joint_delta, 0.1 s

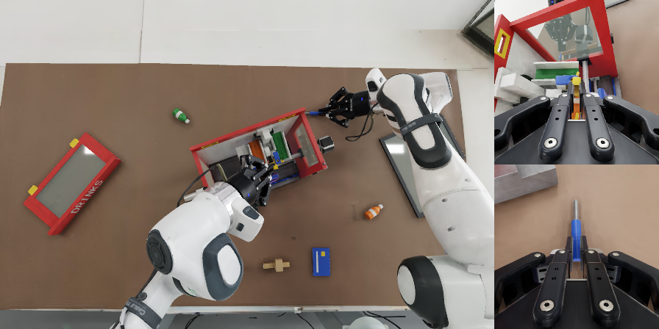R joints 4 50 -8 -71 57 112 -115, 757 -253 15, 4 70 -71, 100 -4 1, 11. L joints -105 8 59 -121 -66 169 94, 538 -50 223, 47 -58 -66, -88 -31 -36, 9. Camera 451 20 890, 14 -2 -99, 0 -100 2

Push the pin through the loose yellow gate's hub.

R502486497495496492504490 L500500500500500500500491
